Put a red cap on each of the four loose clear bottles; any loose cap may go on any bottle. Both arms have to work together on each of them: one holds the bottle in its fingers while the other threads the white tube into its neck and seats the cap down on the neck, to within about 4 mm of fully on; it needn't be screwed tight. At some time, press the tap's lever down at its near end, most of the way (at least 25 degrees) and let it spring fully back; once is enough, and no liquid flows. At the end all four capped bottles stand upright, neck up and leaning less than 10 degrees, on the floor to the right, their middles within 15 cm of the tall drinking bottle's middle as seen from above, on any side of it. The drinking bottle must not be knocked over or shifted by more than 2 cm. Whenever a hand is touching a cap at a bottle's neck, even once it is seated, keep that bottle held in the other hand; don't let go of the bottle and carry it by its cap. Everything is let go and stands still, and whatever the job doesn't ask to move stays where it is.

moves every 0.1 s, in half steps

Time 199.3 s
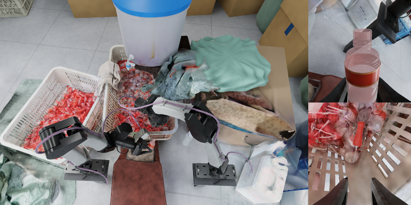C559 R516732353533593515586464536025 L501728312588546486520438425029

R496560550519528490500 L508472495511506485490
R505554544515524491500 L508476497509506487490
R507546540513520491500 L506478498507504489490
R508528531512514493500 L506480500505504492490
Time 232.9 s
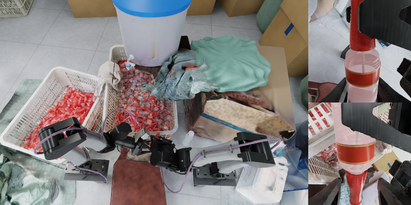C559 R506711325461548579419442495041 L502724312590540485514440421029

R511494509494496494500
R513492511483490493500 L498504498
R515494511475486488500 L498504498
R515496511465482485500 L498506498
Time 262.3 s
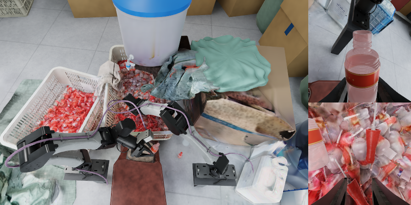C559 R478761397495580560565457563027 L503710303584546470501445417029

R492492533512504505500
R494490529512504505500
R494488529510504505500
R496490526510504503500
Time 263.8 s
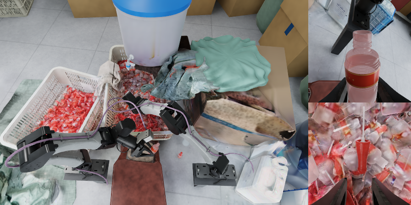C559 R477760401494577564567455559027 L503710303584546471501445417029

R503508508498502498500
R503510510
R507514510498502496500
R511516509496504494500
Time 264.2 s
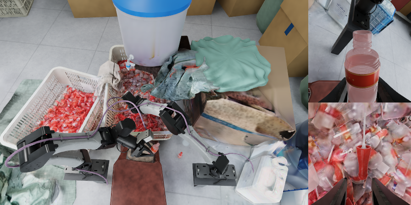C559 R476760403494576565567455559027 L503710303584546471501445417029

R513514509496504494500
R511514511496504494500
R513514509498504494500
R511512509498504494500
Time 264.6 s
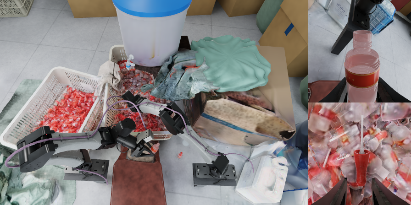C559 R475762405495576565568455558027 L503710303584546471501445417029

R511516509498502494500
R511516509496502494500
R511514509496502494500
R513516507496502494500
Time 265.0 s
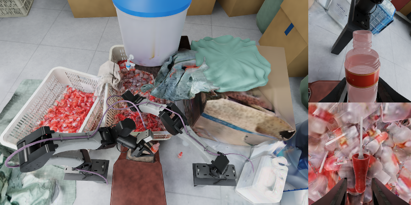C559 R475763407496576565568454558027 L503710303584546471501445417029

R513518507496502496500
R512518505
R509518507
R507518508
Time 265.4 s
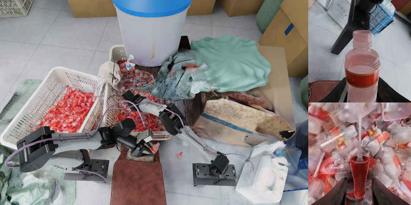C559 R475765409497576565568454557027 L503710303584546471501445417029

R504514506
R506516506
R505516508498500498500
R504516506
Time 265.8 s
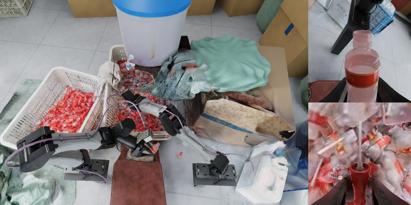C559 R475767410497576565568454557027 L503710303584546471501445417029

R508514501
R508510499
R506504500
R506502500
R506502500
R506504500
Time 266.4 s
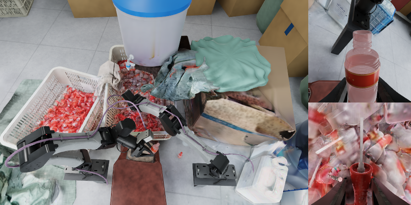C559 R475768410497576565568454557027 L503710303584546471501445417029

R506504500
R504504498
R502504498
R500504496
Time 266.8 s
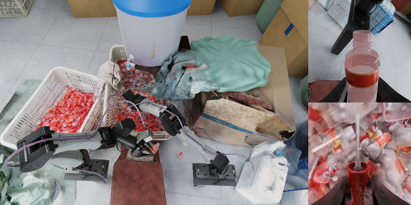C559 R476768411498576564568454557027 L503710303584546471501445417029

R500504496
R498502496
R498502496
R500502498
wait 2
R500502500500500500473
R500502500500500500473
R500502500500500500485
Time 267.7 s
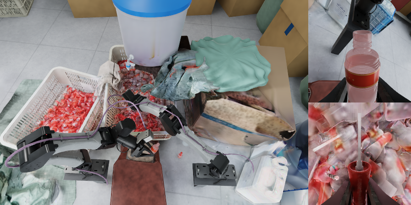C559 R476768410498577564568454557016 L503710303584546471501445417029

R500502500500500500485
R500502500500500500485
R500504500
R500500498
R500494494
R499484486
R500472478
R505444458498498496490
R506422441498496494490
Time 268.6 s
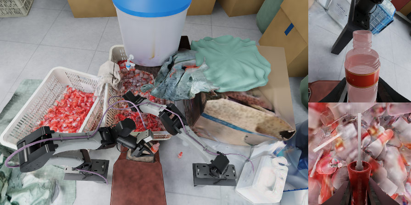C559 R477768407498578563566454559016 L503710303584546471501445417029

R506394421497488486490
R500368416501480484490
R496350422504472480490
R500348426504466476490
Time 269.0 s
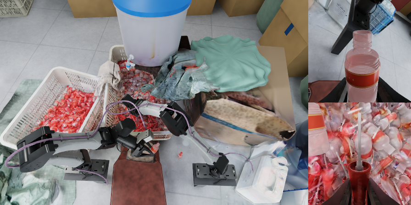C559 R479756392501581558554451568016 L503710303584546471501445417029

R515360433504464470490
R535374435501462464490
R553378438503462460490
R566372441505460460490
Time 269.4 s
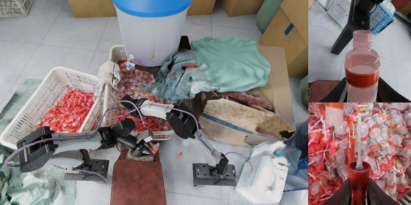C559 R484741382503582557531445578016 L503710303584546471501445417029

R576362446509462461490
R583354454513462463490
R591354461515464465490
R598358464517466465490
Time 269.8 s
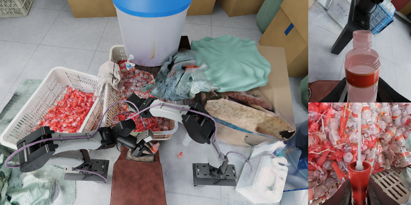C559 R497723374506580560507440579016 L503710303584546471501445417029

R602366464519468464490
R608372466519468464490
R609374461519468464490
R609374459521468466490
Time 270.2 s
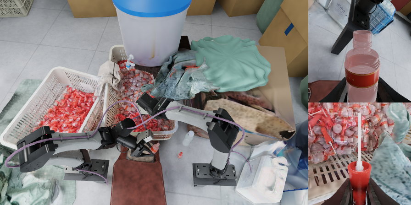C559 R511706368506574567484435574016 L503710303584546471501445417029

R601374452522466468490
R594376445523464466490
R573386434524460468490
R558400425523456466490
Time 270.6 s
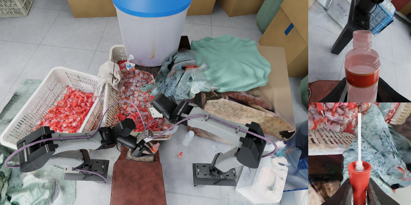C559 R523688360501566575464430562016 L503710303584546471501445417029

R538424417521454466490
R528442418523456466490
R520464418525460466490
R516474419528462468490
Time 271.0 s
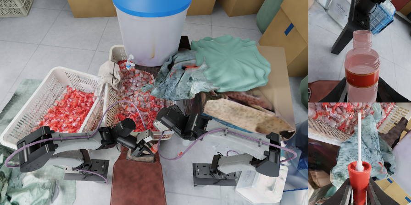C559 R524680346489559580440432542016 L503710303584546471501445417029

R512482421530464470490
R512484425532464473490
R513490433532470477490
R514492445531474484490
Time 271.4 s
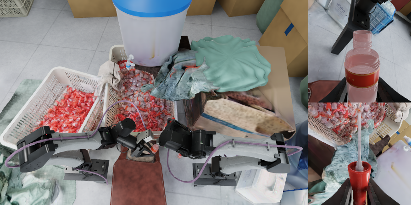C559 R522681332478551583424437518016 L503710303584546471501445417029

R513490457529482488490
R514486477524490494490
R509488485518496501490
R507492491514500503490
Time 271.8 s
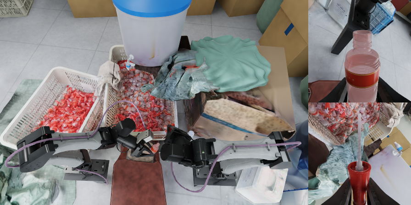C559 R522682327473546585419442506016 L503710303584546471501445417029

R503494490512500503490
R501496490510500505490
R501498492508502505490
R501500492508502505490
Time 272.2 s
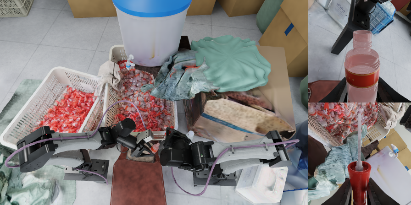C559 R521684325472544585418442503016 L503710303584546471501445417029

R502498494508502505490
R502500494508502505490
R504496498507504508490
R506492500507504508490
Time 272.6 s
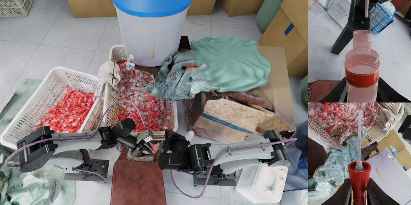C559 R520685323471543585418443502016 L503710303584546471501445417029

R508488503505504508490
R508488503506504506490
R508488503506504506490
R508488503506504506490
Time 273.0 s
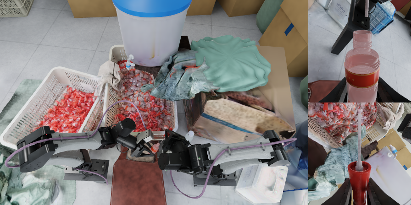C559 R520685323472542586419442502016 L503710303584546471501445417029

R508490503504502506490
R506492502
R504492502
R502494500
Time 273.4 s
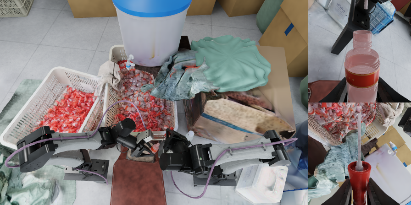C559 R521684324472540587420441501016 L503710303584546471501445417029

hold
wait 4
R496504500
R492508501
R490512499
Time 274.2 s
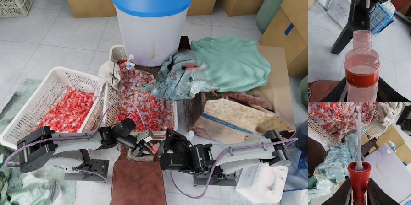C559 R520684324471540587421439501016 L503710303584546471501445417029

R490516499
R488518497
R488518495
R490514497
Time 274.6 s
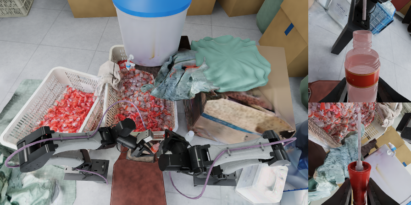C559 R519685323471540587420439501016 L503710303584546471501445417029

R494510498
R496508500
R496506500
R496506500
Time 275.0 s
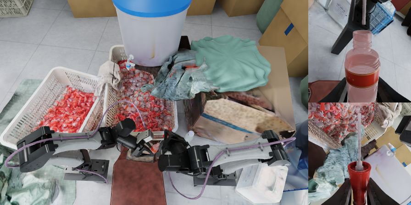C559 R519686323471540587420439501016 L503710303584546471501445417029

R498506500
hold
hold
hold
R500502500498502502490
